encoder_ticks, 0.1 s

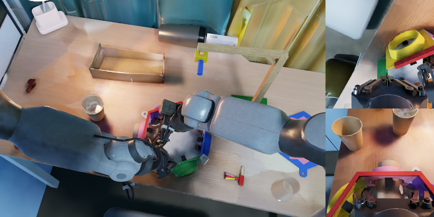R joints 23 73 -96 76 68 -20 -24, 480 91 51, 1 46 -89, 100 -1 0, 75. L joints -30 -57 104 -112 88 -18 20, 379 -4 99, 23 -42 -88, 87 48 -1, 4. Camera 120 -13 1089, 40 7 -91, 18 -98 0
2309,2883,956,2907,2820,1815,1779,75,1710,1394,3230,771,3049,1842,2280,4

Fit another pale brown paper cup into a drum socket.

2309,2886,956,2907,2821,1808,1781,82,1710,1394,3230,771,3049,1842,2280,0
